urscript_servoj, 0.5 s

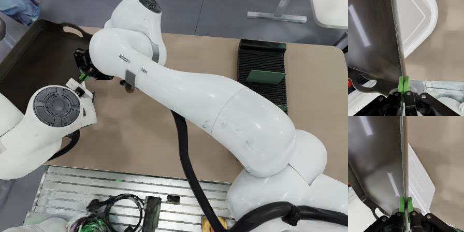R joints 42 57 12 -46 31 124 43, 503 326 146, -17 66 -73, -20 -75 -63, 4. L joints -11 -39 -16 -159 25 115 -18, 324 377 144, 14 51 -85, -23 -82 -53, 3. Camera 149 2 762, 37 4 -93, 11 -99 0
servoj([0.7402, 0.9951, 0.2058, -0.8069, 0.5464, 2.1608, 0.7577]) # right
rq_move(242) # right
servoj([-0.1887, -0.6727, -0.2783, -2.7807, 0.4346, 2.0134, -0.3142]) # left
rq_move(246) # left

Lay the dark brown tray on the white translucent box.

servoj([0.7414, 0.9983, 0.2067, -0.8271, 0.5484, 2.1844, 0.7513]) # right
rq_move(254) # right
servoj([-0.1836, -0.6540, -0.2848, -2.7942, 0.4445, 2.0397, -0.3358]) # left
rq_move(255) # left
